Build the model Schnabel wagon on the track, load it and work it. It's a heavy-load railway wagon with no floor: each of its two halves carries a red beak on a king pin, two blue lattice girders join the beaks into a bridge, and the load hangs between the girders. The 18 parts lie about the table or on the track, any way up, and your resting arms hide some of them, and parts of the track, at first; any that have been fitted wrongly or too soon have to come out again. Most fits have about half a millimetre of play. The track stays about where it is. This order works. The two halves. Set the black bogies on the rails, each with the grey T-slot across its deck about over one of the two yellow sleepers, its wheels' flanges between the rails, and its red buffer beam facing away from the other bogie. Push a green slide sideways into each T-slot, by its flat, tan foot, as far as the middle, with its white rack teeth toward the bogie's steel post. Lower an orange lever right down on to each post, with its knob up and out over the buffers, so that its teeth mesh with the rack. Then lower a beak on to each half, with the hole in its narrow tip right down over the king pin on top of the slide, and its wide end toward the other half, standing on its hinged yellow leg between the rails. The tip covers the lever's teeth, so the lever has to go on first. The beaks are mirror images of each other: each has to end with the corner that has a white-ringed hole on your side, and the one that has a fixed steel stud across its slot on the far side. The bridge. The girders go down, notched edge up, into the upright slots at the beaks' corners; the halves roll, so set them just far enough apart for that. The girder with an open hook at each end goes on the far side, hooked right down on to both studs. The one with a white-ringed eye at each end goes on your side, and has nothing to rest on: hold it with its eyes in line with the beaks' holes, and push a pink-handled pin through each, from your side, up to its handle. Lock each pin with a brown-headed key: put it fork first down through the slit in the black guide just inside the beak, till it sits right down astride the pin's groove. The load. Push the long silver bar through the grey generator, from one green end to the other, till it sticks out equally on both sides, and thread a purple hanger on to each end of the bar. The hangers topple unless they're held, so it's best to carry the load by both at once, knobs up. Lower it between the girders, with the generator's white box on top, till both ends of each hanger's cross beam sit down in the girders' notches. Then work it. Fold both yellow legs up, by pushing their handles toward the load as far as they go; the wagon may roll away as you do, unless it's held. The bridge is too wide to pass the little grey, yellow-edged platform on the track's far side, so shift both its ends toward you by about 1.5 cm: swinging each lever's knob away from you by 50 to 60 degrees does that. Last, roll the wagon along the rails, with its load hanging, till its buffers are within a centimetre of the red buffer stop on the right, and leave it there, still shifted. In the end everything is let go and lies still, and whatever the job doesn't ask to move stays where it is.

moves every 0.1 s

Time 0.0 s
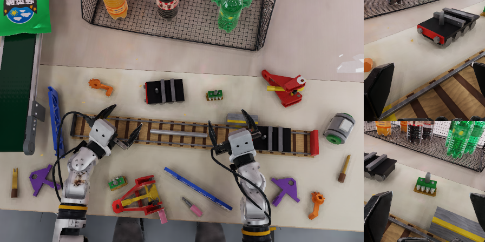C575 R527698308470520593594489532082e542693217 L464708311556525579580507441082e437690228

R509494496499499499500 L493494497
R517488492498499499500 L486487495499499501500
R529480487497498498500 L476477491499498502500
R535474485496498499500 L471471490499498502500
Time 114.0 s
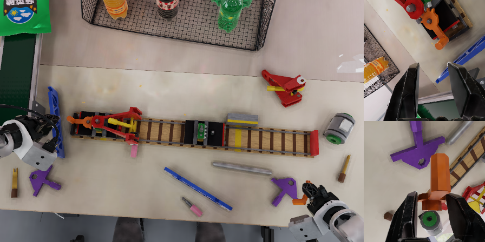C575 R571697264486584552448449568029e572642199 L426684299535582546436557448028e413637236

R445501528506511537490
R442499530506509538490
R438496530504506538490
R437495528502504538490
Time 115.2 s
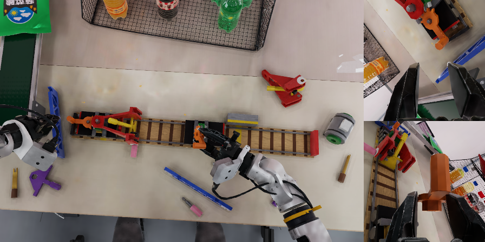C575 R505683293414512550526426562029e565673228 L426684299535582546436557448028e413637236

R456495501501486516490
R463502499502488513490
R478509498502492508490
R487511497503494503490
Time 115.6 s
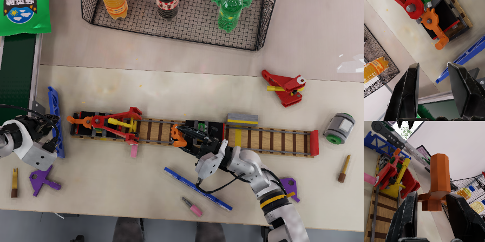C575 R495686293409498540530431565029e556680235 L426684299535582546436557448028e413637236

R494505498503497501490
R494499498503497501490
R494495498502498501490
R494494498502498501490
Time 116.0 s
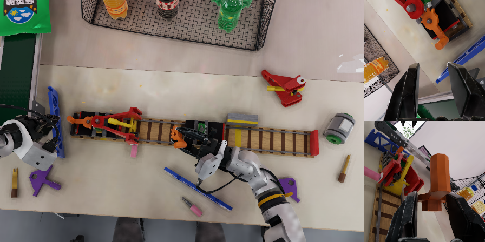C575 R494688293408498540530430565029e555681236 L426684299535582546436557448028e413637236

R494493498502498501490
R494493498502498500490
R495495499
R497497500
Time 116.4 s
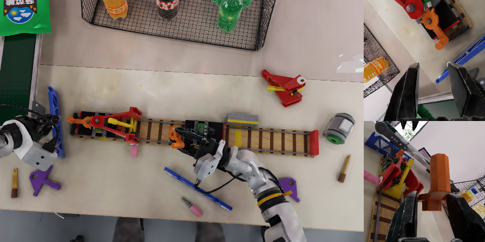C575 R493687293408497538529430565029e555681236 L426684299535582546436557448028e413637236

hold
hold
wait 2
L511502500498501495500
L523503501496502490500
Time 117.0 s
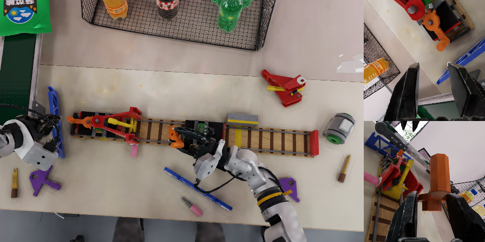C575 R493686293408497538529429565029e555681236 L428684299538581545437558448028e413638237

L540505500492503482500
L549507497489504477500
L556506492486503471500
L558504490484503468500
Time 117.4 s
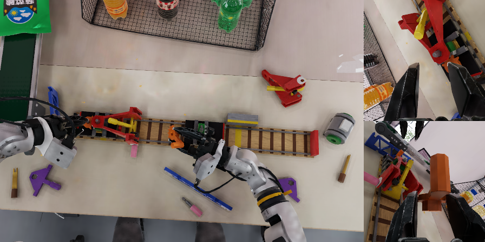C575 R493686293408497538529429565029e555681236 L445687297561573532452566442028e415642242

L557502486481502466500
L556500485480502465500
L548496484479500466500
L546494484479501467500
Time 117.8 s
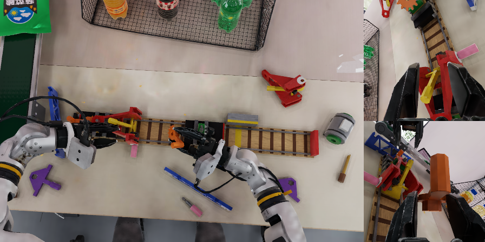C575 R493686293408497538529429565029e555681236 L464688292586549515477563426028e417649246

L542492485479500467500
L540491486478500467500
L537489488477499468500
L536488489477499468500
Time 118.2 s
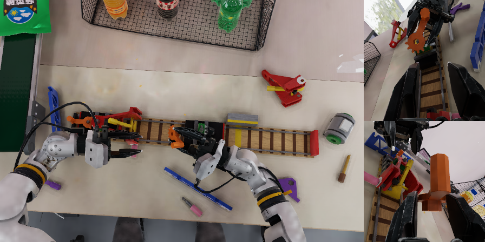C575 R493686293408497538529429565029e555681236 L478685286599516506498545411028e420658248

L531489492479499471500e510528500
L527491494481499474500e510528499
L522490498485499479500
L519489500488499482500
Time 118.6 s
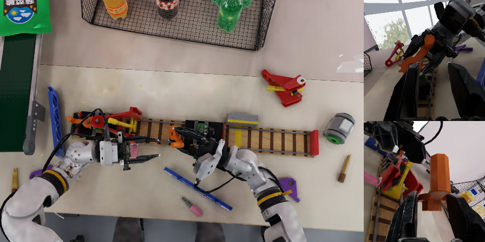C575 R493686293408497538529429565029e555681236 L487683284599490507509524403028e423666248

L514493499491500487500
L511495498493500490500
L507496498496501494500
L504498498498501497500
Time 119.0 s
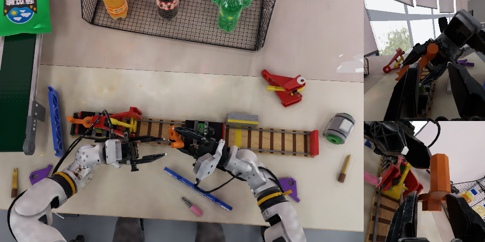C575 R493686293408497538529429565029e555681236 L490682285597479510513513402028e426669249

L502498498
L502499498
L502499498
L502499498
L502499498
L502499498
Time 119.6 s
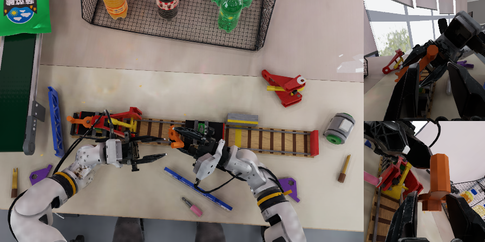C575 R493686293408497538529429565029e555681236 L491681284597478510512513402028e426669249

L501500498
hold
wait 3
L507499501
L512498502
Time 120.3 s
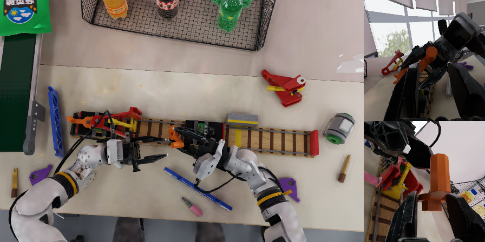C575 R493686293408497538529429565029e555681236 L492681284597477509512513402028e426670249

L513498503499500500500
L511499503
L509499502
L509499501
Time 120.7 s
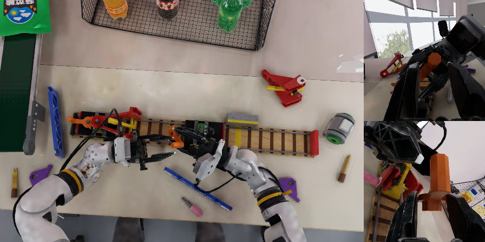C575 R493686293408497538529429565029e555681236 L496680285597477510513511401028e428670250

L507499501
L507499501
L507499501
L507499501
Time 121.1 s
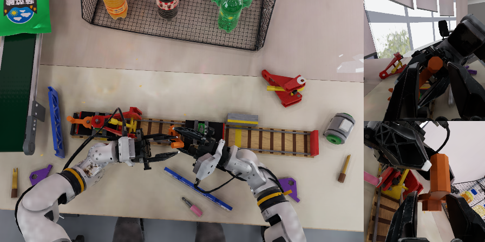C575 R493686293408497538529429565029e555681236 L498680285597477510513511401028e429670251

L505499500
L502499500
L501500500501500501471
L500500501501500501471
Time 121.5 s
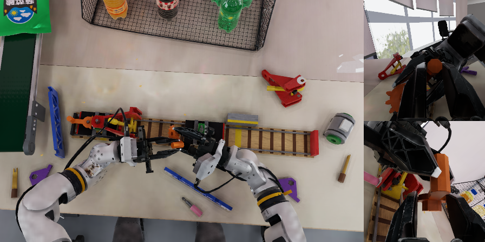C575 R493686293408497538529429565029e555681236 L499680285597477510513511401013e429670251

L500500501501500501485
L500500501501500501488
L500500500500500500488
L500500500500500500488
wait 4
R500500499500499500514
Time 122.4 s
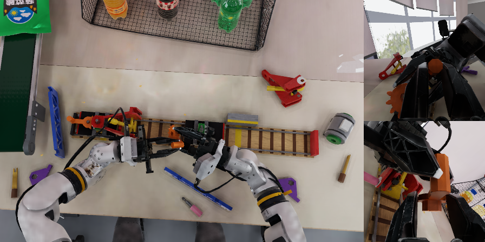C575 R493686293408497538529429565029e555681236 L499680285597478510513512401012e429670251

R500500499500499500514
R500499500500500501512
hold
hold
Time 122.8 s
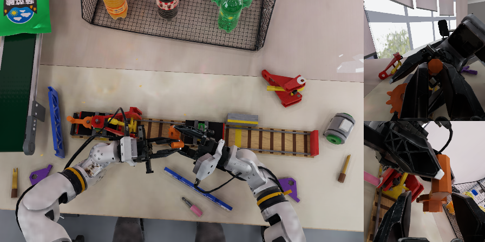C575 R493686293407497538528429565041e554681237 L499680285597478510513512401012e429670251

hold
hold
R511500496
R519501493
R523501491
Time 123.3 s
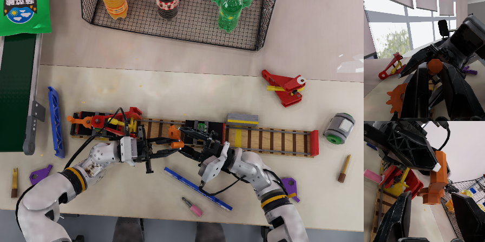C575 R497686291408497538529430565042e556680235 L499680285597478510513512401012e429670251

R514500495
R512500496
R512501496
R513501495
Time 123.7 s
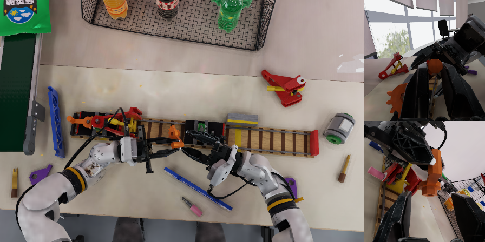C575 R501686290407496538529430565042e558679233 L499680285597478510513512401012e429670251

R512502496
R510501497
R510502497
R510502497
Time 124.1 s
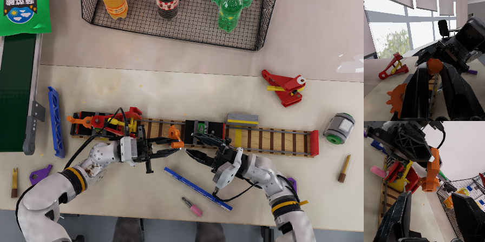C575 R504686288407496538529430565042e559679232 L499680285597478510513512401012e429670251

R510502498
R507501499
R505502500
R503502500
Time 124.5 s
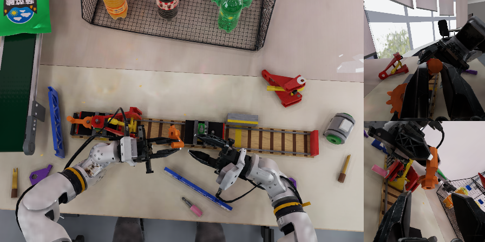C575 R505686288407496538529429564042e560678231 L499680285597478510513512401012e429670251

R503502500
R502502500
R502502500
R502502500
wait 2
